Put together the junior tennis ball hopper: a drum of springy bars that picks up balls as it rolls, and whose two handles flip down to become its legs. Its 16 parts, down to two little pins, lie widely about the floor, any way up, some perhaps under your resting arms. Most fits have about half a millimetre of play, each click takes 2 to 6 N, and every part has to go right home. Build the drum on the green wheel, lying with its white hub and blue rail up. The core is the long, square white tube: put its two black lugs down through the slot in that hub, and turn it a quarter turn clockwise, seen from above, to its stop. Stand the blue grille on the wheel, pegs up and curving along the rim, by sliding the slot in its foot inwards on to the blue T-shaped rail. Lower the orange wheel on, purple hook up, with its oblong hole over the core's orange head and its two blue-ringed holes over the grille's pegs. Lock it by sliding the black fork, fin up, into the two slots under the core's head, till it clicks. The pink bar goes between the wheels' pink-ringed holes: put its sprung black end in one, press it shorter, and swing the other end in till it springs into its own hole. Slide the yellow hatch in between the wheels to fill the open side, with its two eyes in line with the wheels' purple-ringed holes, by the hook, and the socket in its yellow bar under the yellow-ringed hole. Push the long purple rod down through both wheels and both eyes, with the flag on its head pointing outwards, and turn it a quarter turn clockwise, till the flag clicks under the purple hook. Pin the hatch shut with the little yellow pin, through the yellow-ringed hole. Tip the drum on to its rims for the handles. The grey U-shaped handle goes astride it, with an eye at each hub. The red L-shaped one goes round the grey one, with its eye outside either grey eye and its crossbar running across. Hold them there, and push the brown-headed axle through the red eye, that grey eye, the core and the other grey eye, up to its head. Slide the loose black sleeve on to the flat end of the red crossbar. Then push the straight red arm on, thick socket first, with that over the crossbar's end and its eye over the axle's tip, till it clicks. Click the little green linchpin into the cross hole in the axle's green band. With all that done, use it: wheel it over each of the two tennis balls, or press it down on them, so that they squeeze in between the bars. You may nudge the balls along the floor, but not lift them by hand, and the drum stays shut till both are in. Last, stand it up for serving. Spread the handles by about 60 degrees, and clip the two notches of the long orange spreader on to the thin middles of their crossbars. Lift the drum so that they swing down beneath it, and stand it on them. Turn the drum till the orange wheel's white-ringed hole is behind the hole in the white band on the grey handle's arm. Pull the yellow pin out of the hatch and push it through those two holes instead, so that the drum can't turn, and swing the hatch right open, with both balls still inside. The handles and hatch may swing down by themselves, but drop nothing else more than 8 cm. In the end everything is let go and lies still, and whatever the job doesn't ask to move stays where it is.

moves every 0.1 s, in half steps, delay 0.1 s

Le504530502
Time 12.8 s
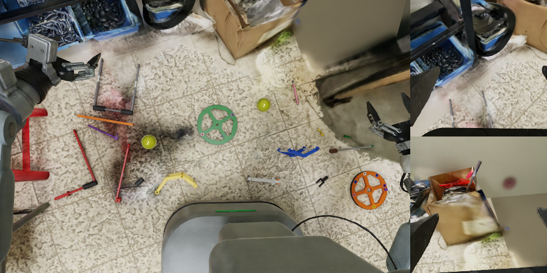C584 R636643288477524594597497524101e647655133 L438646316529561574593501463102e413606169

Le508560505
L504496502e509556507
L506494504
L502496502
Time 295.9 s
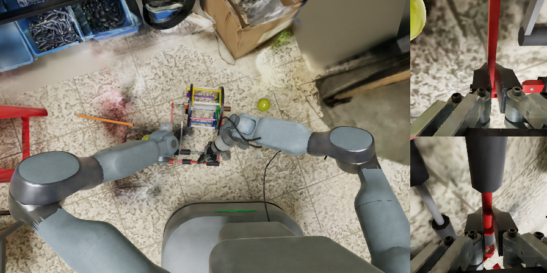C584 R516762233448569450496439421010e617647248 L484763243503599485600496495007e432617230

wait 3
L502500500
L506500500504500500495
L508500499
L506500495
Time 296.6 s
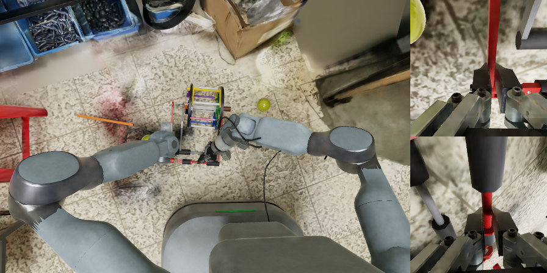C584 R516762233448569450496439421010e617647248 L485763244503599487600496495007e432616230

L504500496502500500495
L508500497
L504500494
hold
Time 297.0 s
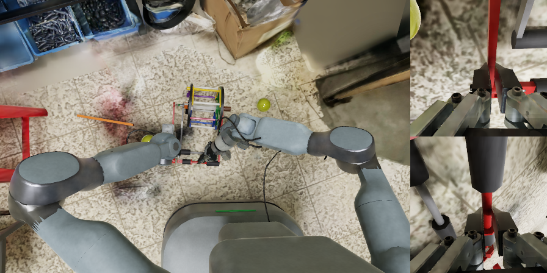C584 R516762233448569450496439421010e617647248 L487762243503599488600496495007e432617230

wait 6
L502502500
L502502498
L504502498
L506500500
L508500501
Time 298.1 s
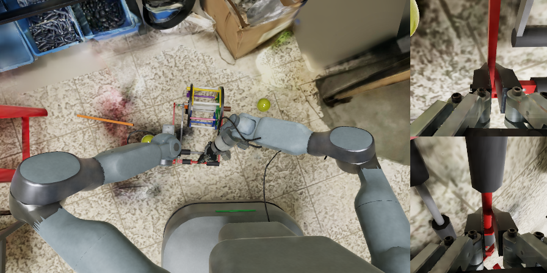C584 R516762233448569450496439421010e617647248 L487763243503599488600497495007e433617230

L508500501
L508500499
L508500499
L508500499
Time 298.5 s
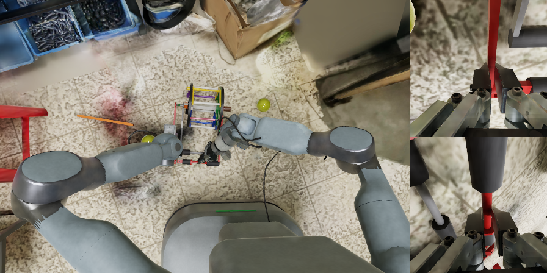C584 R516762233448569450496439421010e617647248 L488763243503599488600497495007e433617231

L508500499
L508500499
L508500499
L508500499
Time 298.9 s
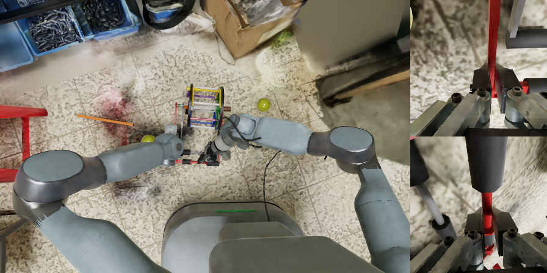C584 R516762233448569450496439421010e617647248 L489763243503599488600497495007e434618231

L510500499
L510500497
L508500497
L508500497
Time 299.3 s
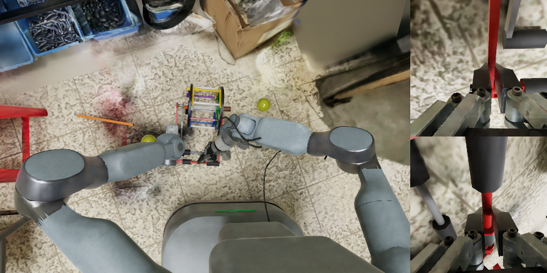C584 R516762233448569450496439421010e617647248 L490763243503599488600497495007e434618232

L510500497
L508500499
L506500498
L506500498
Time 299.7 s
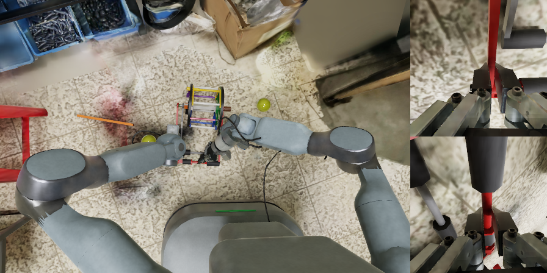C584 R516762233449570450496439421010e617647248 L491763243502599488600497495007e434618232

L506500498
L506500498
L504500498
hold
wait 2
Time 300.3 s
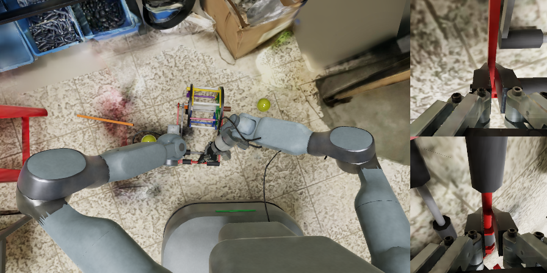C584 R516762233449570450496439421010e617647248 L491763243503599488600497495007e434618232

L502500498
L506500498
L508500499
L510500499
L512500499
L516500499
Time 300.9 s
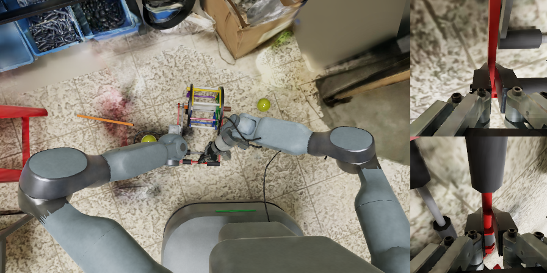C584 R516762233449570450496439421010e617647248 L492763243502599488600497495007e435619233

L514500499
L508500499
L506500498
L506500498
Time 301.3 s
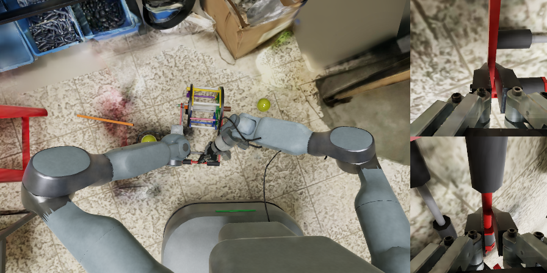C584 R516762233448569450496439421010e617647248 L495763242503599488600497495007e436619233

L506500498
L504500498
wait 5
L502500500502500500514
L502500500502500500513
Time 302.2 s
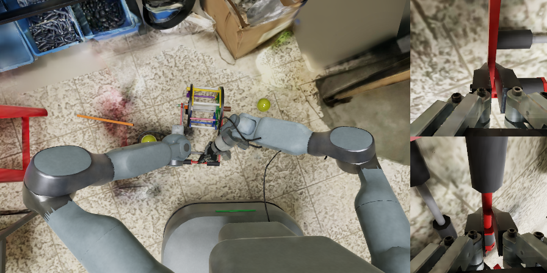C584 R516762233449570450496439421010e617647248 L495763242502599489600497495007e436620234

L502500500500500500510
L496500504
L496500504
L496500504
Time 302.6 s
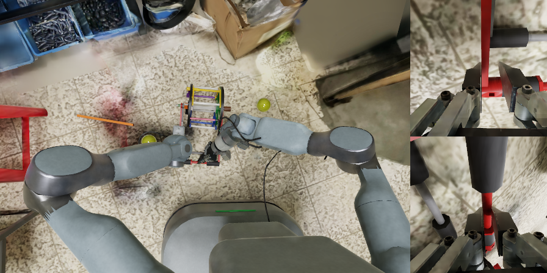C584 R516762233448569450496439421010e617647248 L496763242503599488600496495019e436619234

L496500504
L496474506
L495452508
L499464508
R502516502508500501491 L502468506
R502528504512500499491 L496464502
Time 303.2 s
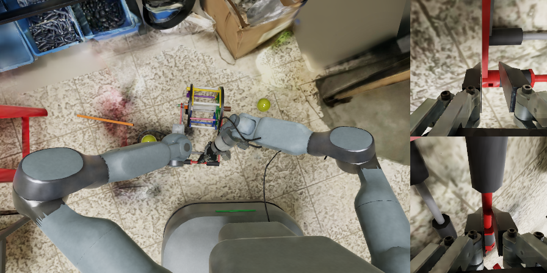C584 R515762233448570451496440420010e617648247 L496756243503599489600497495019e434616232

R506530500512500499491 L498464506e481486482
R506524498508498499491e507518485 L500476504e485494485
R506520498506498498491e507518483 L502490502
R502518502506502498491
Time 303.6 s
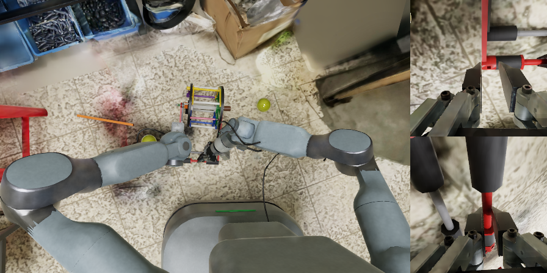C584 R516767234449574456497447415010e617650246 L495750244503599489600497495019e431614230

R504518504506502498491 L498500496
R504518502506500500491 L498500496
R506518502506500498491
R508520503506500498491
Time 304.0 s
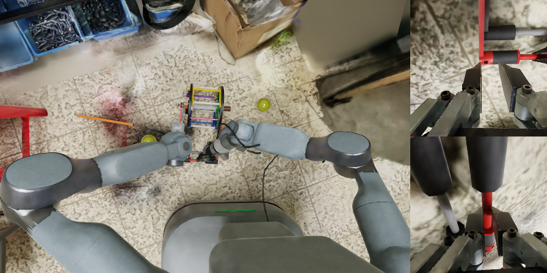C584 R515770235448575460496451413010e618651244 L495750244503599489600497495019e431614230

R506516500506500498491
R506512498502500498514
R504506496500500498513e505508492
R506504498500500498510e505508492
